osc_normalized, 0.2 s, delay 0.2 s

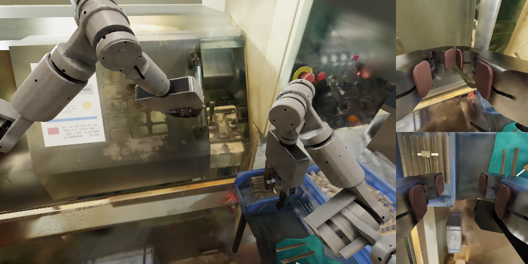R 494 -301 167, 3 -13 -99, -98 -18 0, 76. L 677 23 429, 71 -21 -67, -11 -98 19, 20. Base. Camera 58 1 806, 80 0 -60, 0 -100 0

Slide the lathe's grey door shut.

[0.000, 0.000, 0.000, 0.000, 0.000, 0.000, -0.49, 0.013, -0.059, -0.003, -0.011, 0.002, -0.012, 0.62, 0.000, 0.000, 0.000]
